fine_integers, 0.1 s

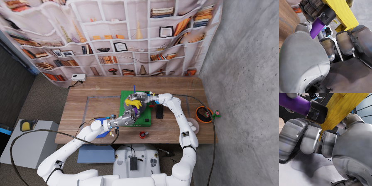R 505 33 433, -60 65 46, -33 -73 60, 13, tips -46 -152 228, -45 -172 228, -19 -137 132, 1 -142 128, 18 -151 119. L 456 -1 358, 93 -33 -14, -20 -81 55, 19, tips -76 150 220, -77 180 221, -42 139 132, -21 145 131, -2 149 119. Camera 58 -13 1304, 49 -2 -87, -1 -100 1
50450,3264,43282,-11221,11265,26249,1271,-4593,-15195,22826,-4452,-17201,22812,-1892,-13744,13165,71,-14203,12812,1782,-15085,11912,45647,-66,35774,19931,2553,15586,1881,-7638,15040,21986,-7733,17983,22094,-4183,13933,13180,-2073,14472,13129,-165,14897,11914

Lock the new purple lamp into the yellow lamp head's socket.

50140,3178,42986,-11061,11972,25580,0,-4596,-15189,22829,-4434,-17147,22790,-1897,-13755,13149,71,-14204,12811,1782,-15086,11912,45666,-37,36272,21088,3365,16164,0,-7641,15035,21988,-7728,17977,22093,-4183,13933,13180,-2073,14472,13129,-165,14897,11913
